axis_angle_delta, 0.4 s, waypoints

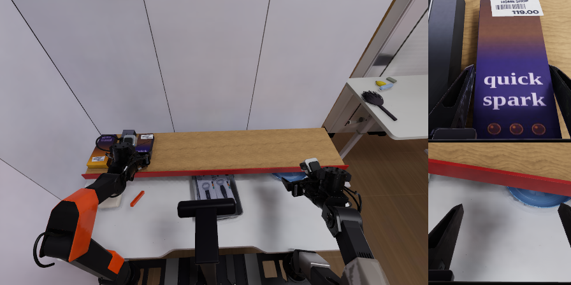R 245 -321 205, 81 12 -57, 15 -99 1, 92. L 422 278 173, 87 -3 -50, -4 -100 0, 72. Camera -106 -14 840, 64 -2 -77, -5 -100 -1

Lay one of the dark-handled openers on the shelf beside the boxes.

right rotation: 0.63 -0.42 -0.65 0.1; gripper: 9.3
left position: -1.6 0.2 4.3; rotation: 0.92 -0.17 0.36 0.3; gripper: 7.3
